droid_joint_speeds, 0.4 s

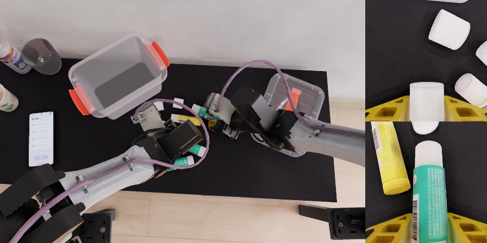R joints 50 121 67 3 -9 -11, 301 1 13, 28 58 -76, 90 -44 0, 28. L joints -55 106 53 -20 -28 -82, 268 153 19, 54 5 -84, 45 -86 24, 27. Camera 109 102 771, 23 -1 -97, -2 -100 0

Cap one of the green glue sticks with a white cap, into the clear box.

[0.00, -0.01, 0.01, -0.01, -0.02, -0.02, 1.00, 0.00, -0.01, 0.01, -0.03, 0.01, 0.01, 1.00]
